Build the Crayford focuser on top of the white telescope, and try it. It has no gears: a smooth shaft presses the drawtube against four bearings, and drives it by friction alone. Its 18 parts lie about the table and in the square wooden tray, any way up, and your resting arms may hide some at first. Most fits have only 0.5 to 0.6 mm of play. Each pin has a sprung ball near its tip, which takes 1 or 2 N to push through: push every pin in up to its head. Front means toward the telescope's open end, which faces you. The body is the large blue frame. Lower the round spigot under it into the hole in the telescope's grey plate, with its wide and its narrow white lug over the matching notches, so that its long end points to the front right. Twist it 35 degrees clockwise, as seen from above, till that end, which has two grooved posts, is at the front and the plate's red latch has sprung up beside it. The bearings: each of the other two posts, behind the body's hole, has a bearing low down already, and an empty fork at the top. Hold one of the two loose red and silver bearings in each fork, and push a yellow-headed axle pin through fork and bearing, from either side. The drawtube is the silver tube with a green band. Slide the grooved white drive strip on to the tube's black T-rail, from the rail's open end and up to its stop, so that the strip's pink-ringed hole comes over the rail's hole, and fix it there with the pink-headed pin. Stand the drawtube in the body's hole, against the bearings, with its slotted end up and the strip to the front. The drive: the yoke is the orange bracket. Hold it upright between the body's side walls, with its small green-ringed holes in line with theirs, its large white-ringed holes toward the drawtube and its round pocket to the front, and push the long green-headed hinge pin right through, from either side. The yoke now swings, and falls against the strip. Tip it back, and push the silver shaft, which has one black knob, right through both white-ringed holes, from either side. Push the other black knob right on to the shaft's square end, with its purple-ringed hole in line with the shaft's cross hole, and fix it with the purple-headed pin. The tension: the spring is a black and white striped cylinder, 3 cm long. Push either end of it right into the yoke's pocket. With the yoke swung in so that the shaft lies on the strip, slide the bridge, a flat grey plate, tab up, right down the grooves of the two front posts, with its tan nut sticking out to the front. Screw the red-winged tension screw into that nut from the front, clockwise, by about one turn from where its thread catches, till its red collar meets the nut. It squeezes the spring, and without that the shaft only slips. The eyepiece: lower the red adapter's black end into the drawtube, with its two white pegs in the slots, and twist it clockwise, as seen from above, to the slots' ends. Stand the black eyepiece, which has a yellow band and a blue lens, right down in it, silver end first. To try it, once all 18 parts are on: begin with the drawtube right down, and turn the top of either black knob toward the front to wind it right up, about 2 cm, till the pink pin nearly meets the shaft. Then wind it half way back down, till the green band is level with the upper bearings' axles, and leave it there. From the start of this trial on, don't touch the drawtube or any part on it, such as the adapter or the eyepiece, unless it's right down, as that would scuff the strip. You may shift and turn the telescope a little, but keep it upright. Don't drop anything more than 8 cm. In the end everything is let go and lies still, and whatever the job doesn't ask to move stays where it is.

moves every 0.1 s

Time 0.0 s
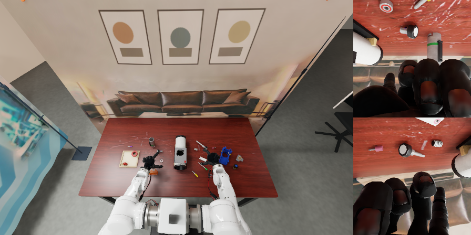C550 R550797380437575519466495406096e578759255 L450798375559576528474485595093e400757253

R503489500500500500464 L499488500500501500482
R506479500500500500464 L498477500500501501482
R520481499500504497486 L493471501499506503493
R532490498499507495500 L490473501498510504500
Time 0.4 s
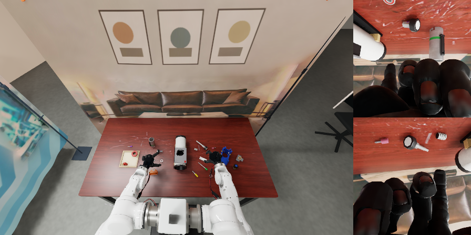C550 R555791380439577520463495407058e580757254 L449790374560577523479487597074e396755254

R530497497498506495500 L487478503499509505500
R531500498498506495500 L487479503500509506500
R534502497498507494500 L487480502499511506500
R537503497498508494500 L485478503499511506500
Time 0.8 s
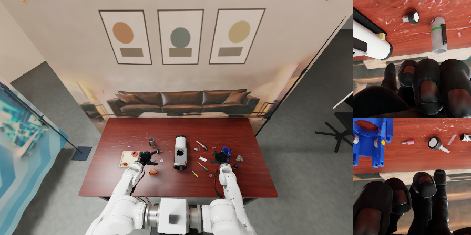C550 R568791379447581524454495411058e583755252 L445783375557581513494489599074e388750258

R537505497498508494500 L483478503498511506500
R538506497498509494500 L483479503498511506500
R537507497498509494500 L482479504499511507500
R536507497498508494500 L482480504499511507500
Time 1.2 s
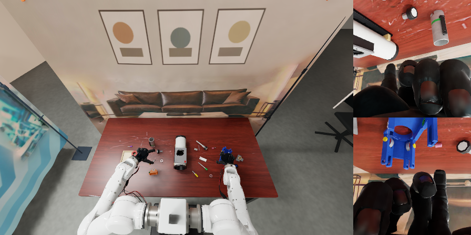C550 R582793377456586527443497418058e584754250 L440775375553585501511492599074e380744264

R533506497497508494500 L482480504499511507500
R529505497498507495500 L484482504499509506500
R517503498499504497500 L489488503499505504500
R515504498499503497500 L490490503499505503500
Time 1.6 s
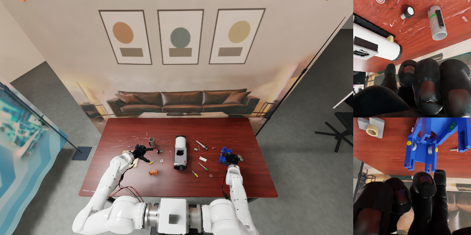C550 R591794376463589528437499422058e585753250 L435769375547588493523495597074e375738269

R515503499499504497500 L490490502499507503500
R515503499499504497500 L489489503499506504500
R511502499499503498500 L491491503499505503500
R509501500 L493493502500504503500
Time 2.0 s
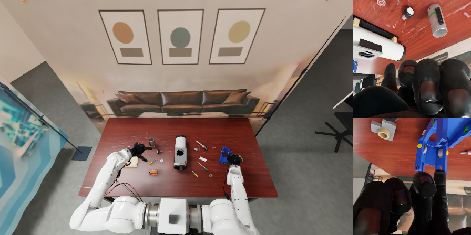C550 R596795376467590529433500425058e585753250 L432766376543589488531497595074e373734273

R506501500 L494495501500503503500
R503500500 L495495500499504502500
L494494501499504502500
L494494502499504502500
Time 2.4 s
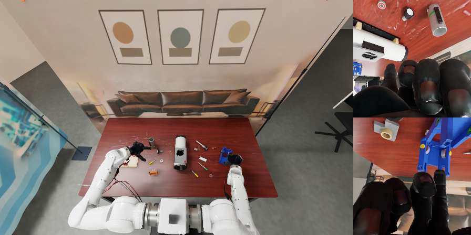C550 R597796376468590529433500426058e585753251 L430763376540590485536499593074e371732275

L496496501
L497499501
hold
hold
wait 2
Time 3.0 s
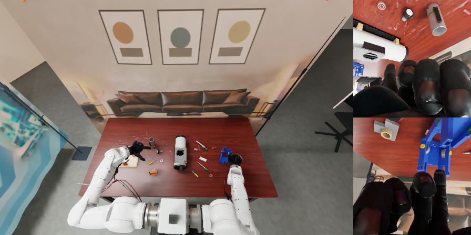C550 R597795376468590529433500426058e586753251 L430763376539591484538500593074e371731276

R501502501500497500471
R502504501501494501471
R505506501501492502488
R506507502501491503500
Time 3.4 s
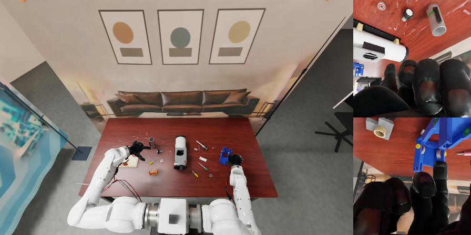C550 R597797376463589527441499419029e587752251 L429763376539591484538500593074e371731276

R506505501501495501500
R505504501501495501500
R502505502501493502500
R505506502501493502500
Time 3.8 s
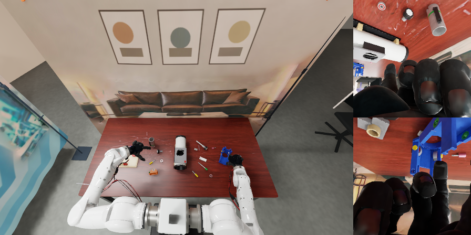C550 R598799377458587524449499414029e589751253 L429763376539591484538500593074e371731276

R504506502502493502500
R502508501501493502500
R502506500500496501500
R501502501
